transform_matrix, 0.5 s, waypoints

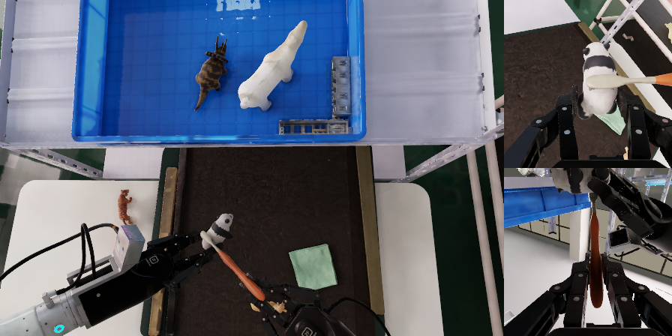R 382 64 346, 56 83 7, -82 56 -7, 13. L 445 151 268, 49 -72 -49, -55 -69 47, 41. Camera 446 8 895, 23 11 -97, 7 -99 -10
right matrix: 0.101 -0.823 0.559 0.382 0.020 0.563 0.826 0.064 -0.995 -0.072 0.073 0.346; gripper: 0.013
left matrix: 0.677 -0.547 0.493 0.445 -0.036 -0.693 -0.720 0.151 0.735 0.470 -0.489 0.268; gripper: 0.041

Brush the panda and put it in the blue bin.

right matrix: 0.099 -0.823 0.560 0.402 0.037 0.566 0.824 0.051 -0.994 -0.060 0.086 0.350; gripper: 0.000
left matrix: 0.670 -0.557 0.491 0.446 -0.047 -0.692 -0.721 0.151 0.741 0.460 -0.490 0.269; gripper: 0.000
